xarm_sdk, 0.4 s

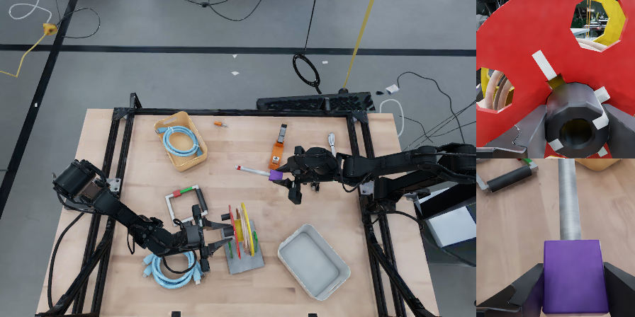R 63 -118 109, 14 82 -56, 98 -19 -3, 34. L -132 34 174, 21 -98 0, -98 -21 0, 34. Camera -301 6 1029, 42 0 -91, 1 -100 0
right.set_servo_cartesian([62.7, -118.4, 108.6, -176.4, -55.7, 76.2])
right.set_gripper_position(360)
left.set_servo_cartesian([-132.2, 34.2, 173.8, 139.8, -89.8, -37.4])
left.set_gripper_position(362)

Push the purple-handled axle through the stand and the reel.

right.set_servo_cartesian([-37.9, -162.8, 155.0, -177.7, -62.0, 96.1])
right.set_gripper_position(234)
left.set_servo_cartesian([-154.7, 29.2, 165.3, 126.4, -89.3, -23.8])
left.set_gripper_position(178)
